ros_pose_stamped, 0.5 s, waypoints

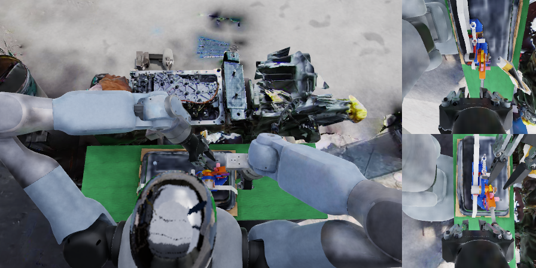R 221 -159 731, 0 12 -99, 100 6 1, 26. L 264 -71 771, -21 -53 -82, 98 -10 -19, 35. Camera -28 -38 1726, 38 1 -92, 6 -100 1
right_pose: {position: {x: 0.2210, y: -0.1590, z: 0.7313}, orientation: {x: -0.683, y: -0.728, z: -0.042, w: 0.040}}
right_gripper: {position: 0.0255}
left_pose: {position: {x: 0.2642, y: -0.0710, z: 0.7711}, orientation: {x: 0.689, y: 0.660, z: -0.273, w: 0.124}}
left_gripper: {position: 0.0354}

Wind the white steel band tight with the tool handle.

right_pose: {position: {x: 0.2099, y: -0.2339, z: 0.7381}, orientation: {x: -0.681, y: -0.717, z: -0.110, w: 0.095}}
right_gripper: {position: 0.0262}
left_pose: {position: {x: 0.2865, y: -0.1376, z: 0.7812}, orientation: {x: 0.684, y: 0.670, z: -0.255, w: 0.134}}
left_gripper: {position: 0.0360}
